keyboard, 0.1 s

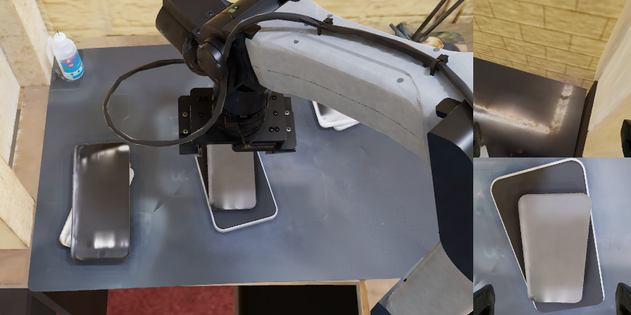R 20 645 307, -3 100 5, 100 3 6, 82. L -350 408 161, -29 55 78, 93 -2 36, 98. Camera 721, 4 91 41, 100 -4 0

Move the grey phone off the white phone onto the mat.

R> f8 w1 k1 x1
